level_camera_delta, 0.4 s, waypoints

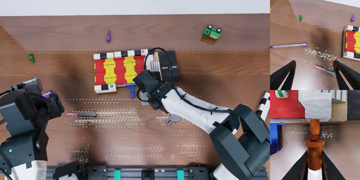R 55 756 266, -3 92 39, 100 0 8, 21. L -306 582 191, -25 68 69, 94 1 33, 68. Camera 794, -2 93 35, 100 2 0

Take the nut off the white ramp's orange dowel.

R500499503507498462498 L500500500500500500499
